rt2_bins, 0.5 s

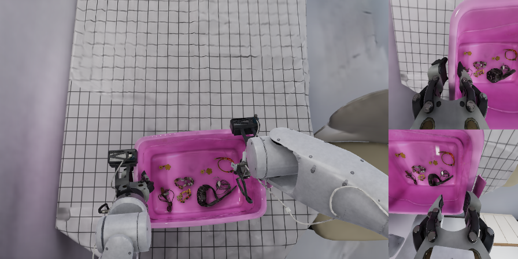R 408 -138 203, 0 0 -100, 18 -98 0, 50. L 382 162 147, 54 7 -84, 14 -99 1, 21. Camera 317 36 996, 24 -3 -97, 5 -100 4

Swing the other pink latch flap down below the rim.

0 131 103 122 128 128 122 149 128 128 128 128 128 128 238
